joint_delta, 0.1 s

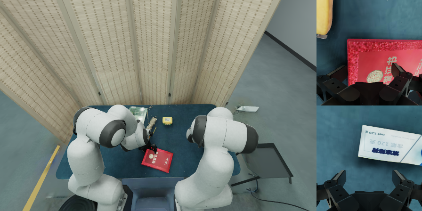R joints 4 12 -20 -153 -7 167 24, 407 -380 49, 2 -11 -99, -98 -21 0, 85. L joints -12 16 -17 -152 -46 155 -19, 304 35 13, -25 -29 -92, -13 -93 33, 85. Camera -112 -48 1077, 65 3 -76, 6 -100 0

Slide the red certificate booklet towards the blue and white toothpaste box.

R516494499491491502523499 L494503499506513497496500
